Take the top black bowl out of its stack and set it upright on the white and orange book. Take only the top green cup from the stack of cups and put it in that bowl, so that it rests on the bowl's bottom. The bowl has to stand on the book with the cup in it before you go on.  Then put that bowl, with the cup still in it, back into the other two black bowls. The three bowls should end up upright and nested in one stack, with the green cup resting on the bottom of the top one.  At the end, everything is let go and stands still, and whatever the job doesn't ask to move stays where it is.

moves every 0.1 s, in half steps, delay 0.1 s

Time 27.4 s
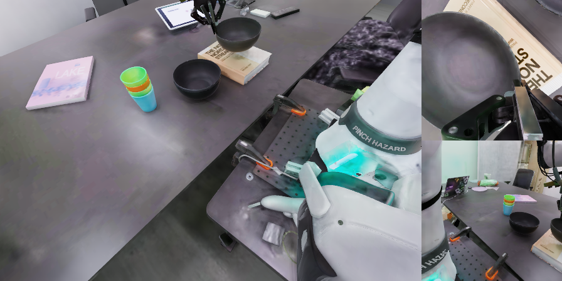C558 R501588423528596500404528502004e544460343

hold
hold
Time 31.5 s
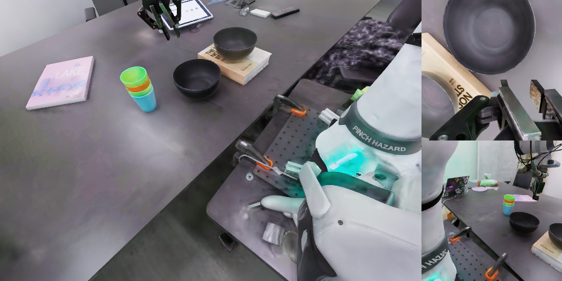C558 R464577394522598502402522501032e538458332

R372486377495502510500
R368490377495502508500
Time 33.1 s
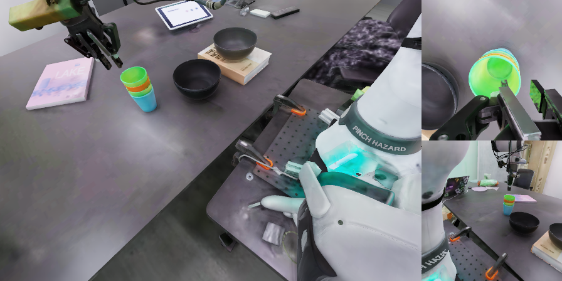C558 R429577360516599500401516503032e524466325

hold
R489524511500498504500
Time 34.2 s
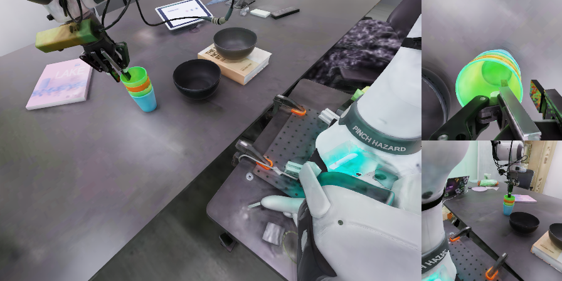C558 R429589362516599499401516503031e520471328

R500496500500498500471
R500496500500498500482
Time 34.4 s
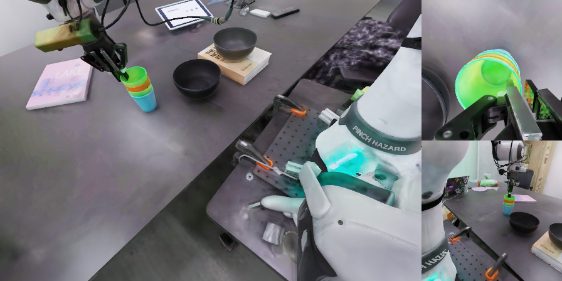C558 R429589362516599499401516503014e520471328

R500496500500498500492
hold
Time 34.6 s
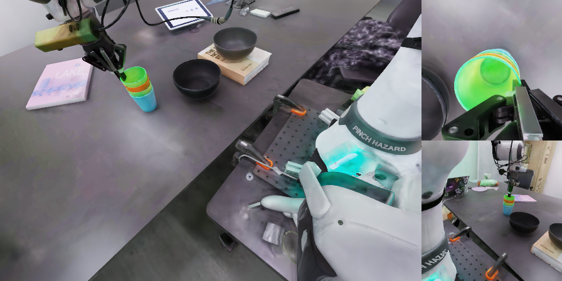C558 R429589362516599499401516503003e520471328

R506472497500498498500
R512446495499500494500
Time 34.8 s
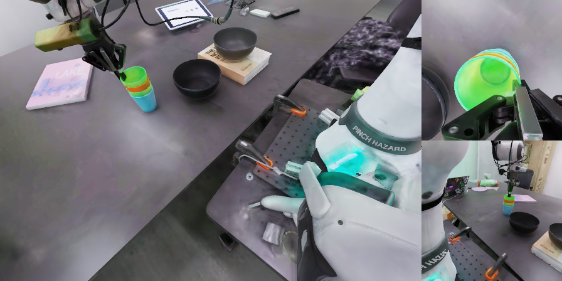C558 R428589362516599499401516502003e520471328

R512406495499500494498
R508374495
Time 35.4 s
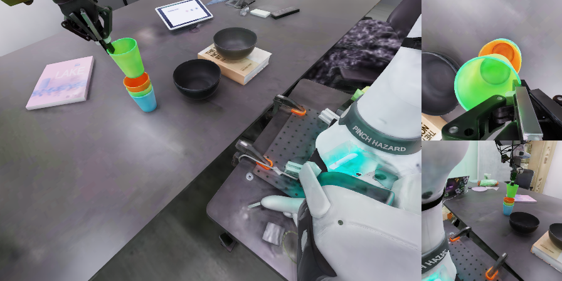C558 R430565365516599500401516502003e527463325

R653496595
R662522598
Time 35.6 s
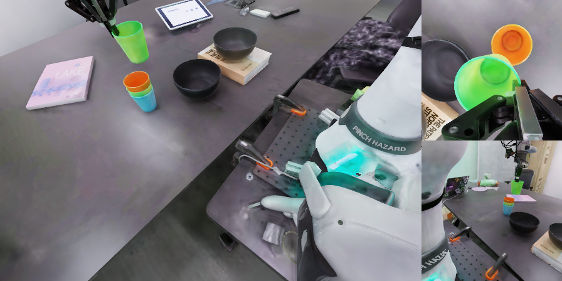C558 R438560372516599500401516502003e532459326

R661528594
R657526587
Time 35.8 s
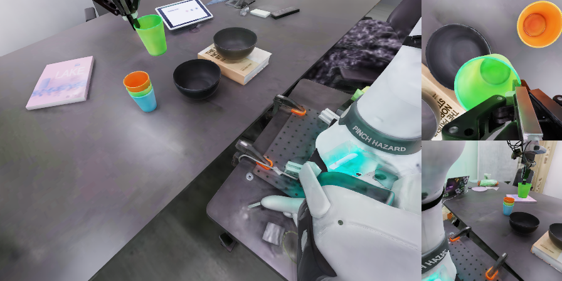C558 R453563384518598499402518502003e538455327

R653520585
R652516583
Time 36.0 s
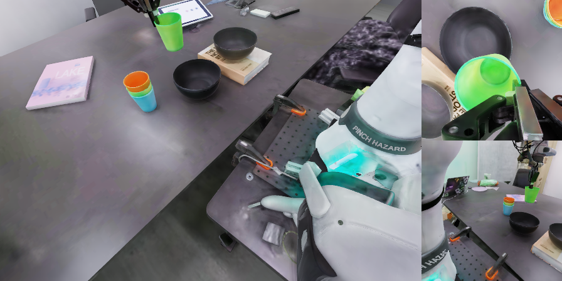C558 R461564390518598498402518502003e541454328

R649514585
R647516587
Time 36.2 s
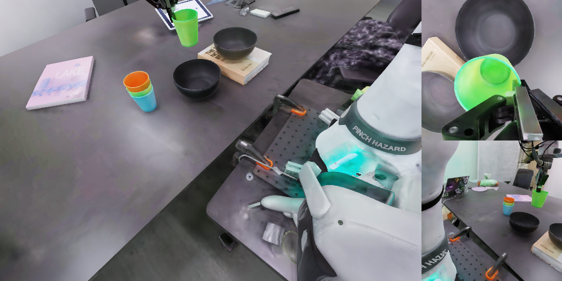C558 R473565398518598498402518502003e545452329

R645516588
R643518590
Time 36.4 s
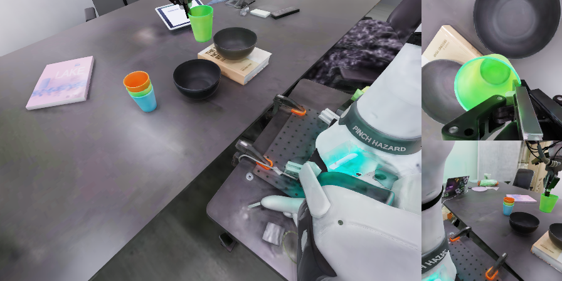C558 R484567406517598498402517502003e549451330

R633520585
R624522579
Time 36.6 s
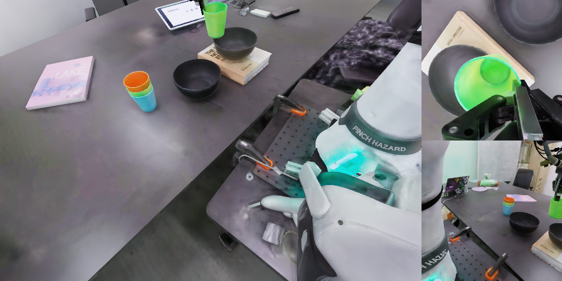C558 R495568414517599497401517503003e552450332

R591530558
R565538540
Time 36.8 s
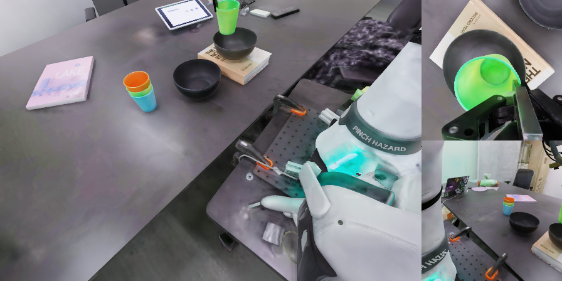C558 R507570422516599497401516503003e554450334

R531532519
R509526507
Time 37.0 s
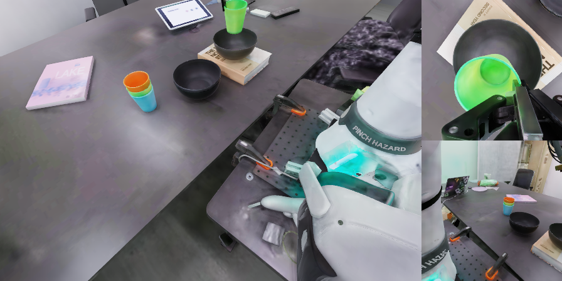C558 R511571424516599498401516503003e555450335

R498516502
R496510502
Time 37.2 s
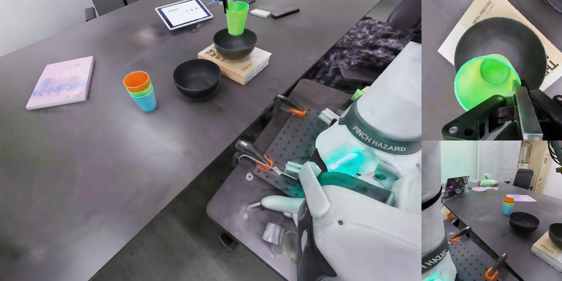C558 R511573424516599498401516503003e555451335

R498506500
hold
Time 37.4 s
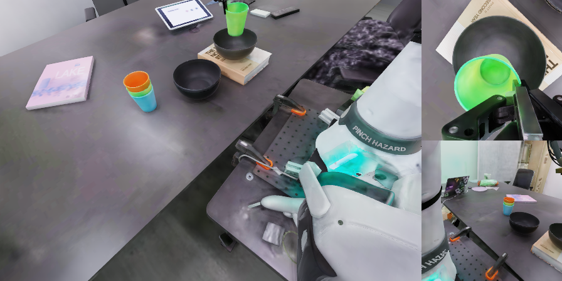C558 R511573424516599498401516502003e555451335

hold
hold
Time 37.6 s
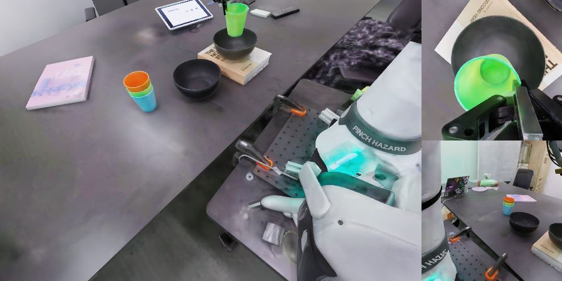C558 R511574424515599499401515502003e555451335

hold
hold
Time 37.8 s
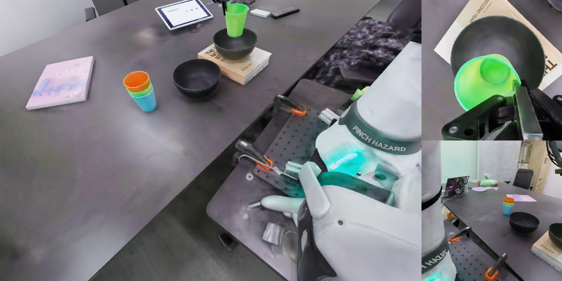C558 R511574424515599499401515502003e555451335

hold
hold
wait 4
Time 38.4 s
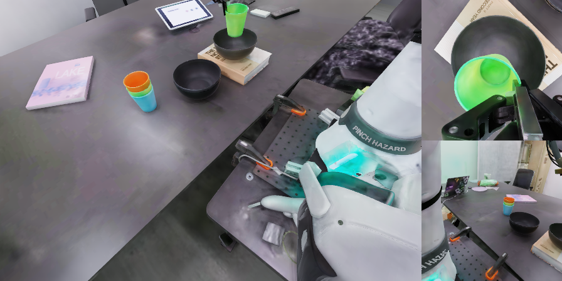C558 R511574424516599499401516502003e555451335

hold
R498520506504500502498
R495544510505500506498
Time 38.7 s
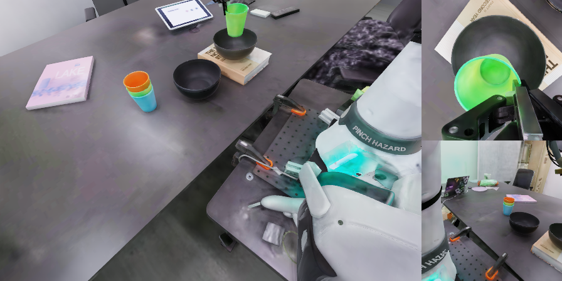C558 R511574424516599499401516502003e555451335

R497574508503500506498
R499600506499502506498
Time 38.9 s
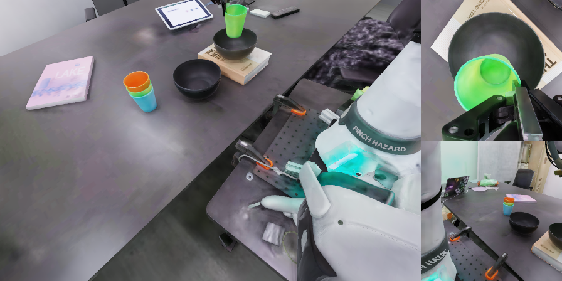C558 R510576425514599501401514502003e554451336

R500602504
R496594504
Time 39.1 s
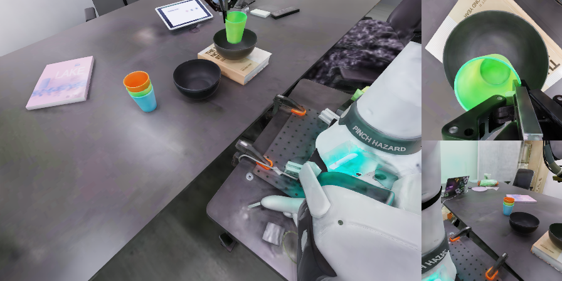C558 R511582425513599502401513501003e553452338

R496564500494502501498
R497536494490502501498
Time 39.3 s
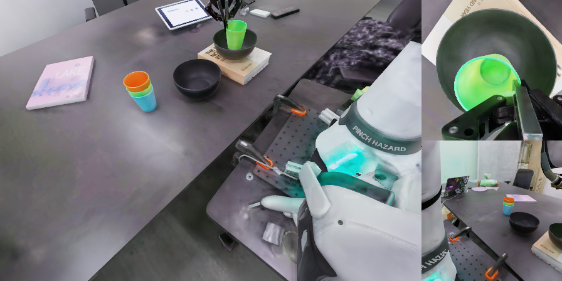C558 R512589425514599502401514501003e551455340

R494514496492502501498
R492504501494502503498
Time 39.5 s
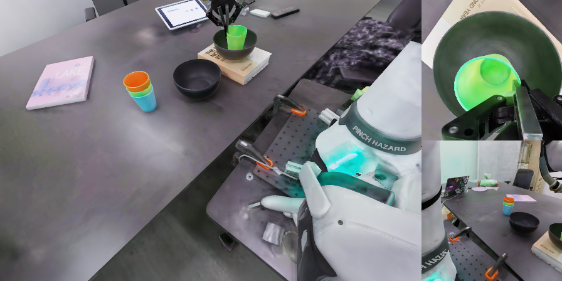C558 R512592424515599501401515501003e550456341

R492502501494502503498
R492502501494502503498
R492502501494502503524
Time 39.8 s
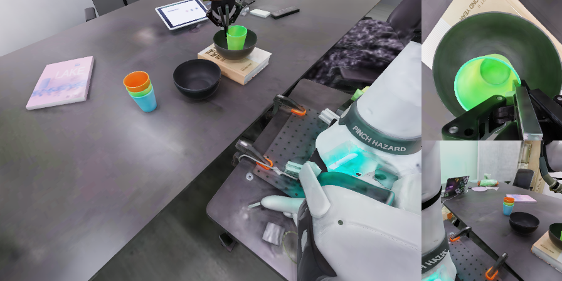C558 R512592424514599501401514501003e550456342

R492502501494502503524
R494502501494502501522
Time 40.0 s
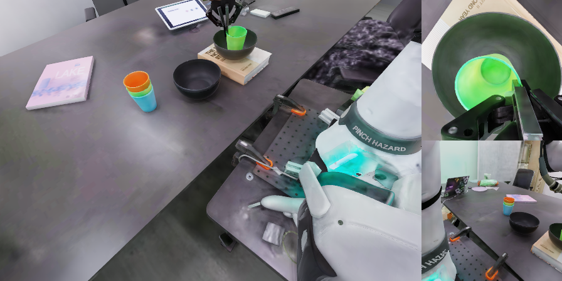C558 R512592424514599500401514501010e551456342

R496502502496502500512
R496506502
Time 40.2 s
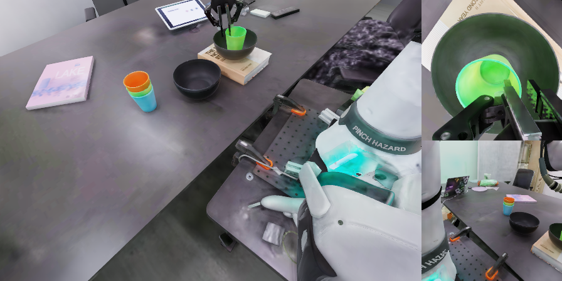C558 R512591424513599499401513502026e551456342

R498506502
R500506502
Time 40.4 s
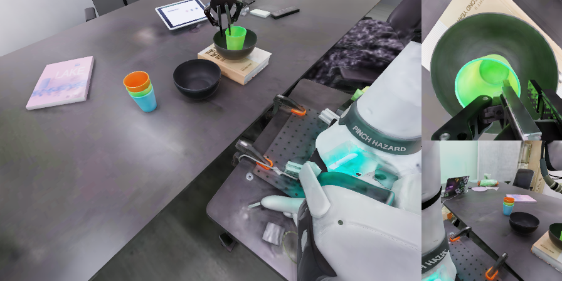C558 R511592424513599498401513502027e550456342

hold
hold
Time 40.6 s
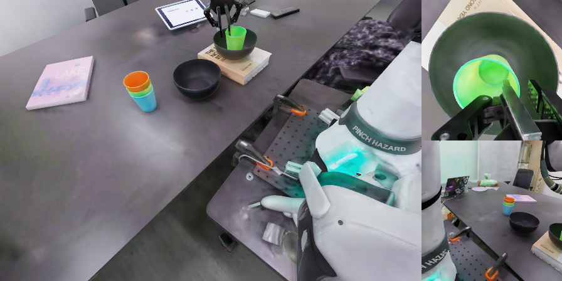C558 R511592424513599498401513502027e550457343

hold
hold
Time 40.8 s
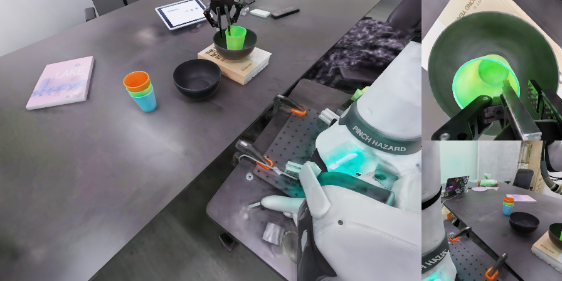C558 R511593424513599498401513502027e550457343

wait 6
R499470494498500500500
R497444492496500498500
R458436496501500488500
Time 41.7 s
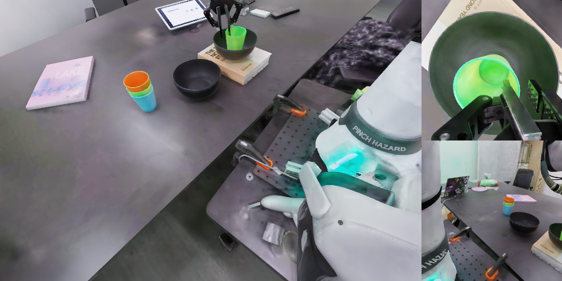C558 R511591424514599497401514502027e550457342

R420440501506498480500
R413494507512498479500
